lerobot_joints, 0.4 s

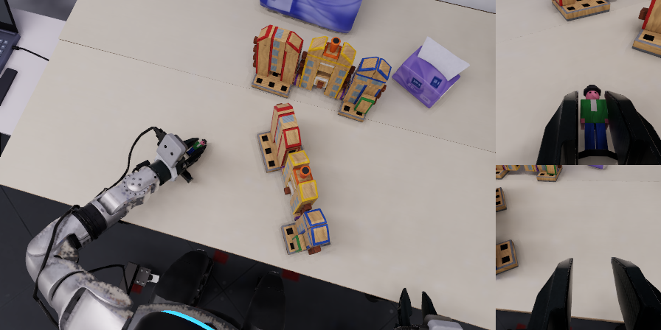R joints 27 -44 -49 -31 47 45 36, 236 -302 143, 87 24 -43, 25 -97 -2, 30. L joints -13 58 -32 3 -55 -2 -1, 353 204 46, 88 -31 -36, -33 -94 -1, 20. Camera 137 -22 857, 26 12 -96, 43 -90 0
{"right_j1.pos": 27.3, "right_j2.pos": -44.1, "right_j3.pos": -48.7, "right_j4.pos": -30.8, "right_j5.pos": 47.3, "right_j6.pos": 45.1, "right_j7.pos": 36.0, "right_grip.pos": 36, "left_j1.pos": -12.6, "left_j2.pos": 58.5, "left_j3.pos": -32.4, "left_j4.pos": 2.8, "left_j5.pos": -55.3, "left_j6.pos": -1.7, "left_j7.pos": -1.0, "left_grip.pos": 25}

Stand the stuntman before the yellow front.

{"right_j1.pos": 27.3, "right_j2.pos": -44.1, "right_j3.pos": -48.7, "right_j4.pos": -30.8, "right_j5.pos": 47.3, "right_j6.pos": 45.1, "right_j7.pos": 36.0, "right_grip.pos": 38, "left_j1.pos": -6.8, "left_j2.pos": 64.4, "left_j3.pos": -33.7, "left_j4.pos": 1.5, "left_j5.pos": -51.7, "left_j6.pos": -11.0, "left_j7.pos": -19.4, "left_grip.pos": 0}
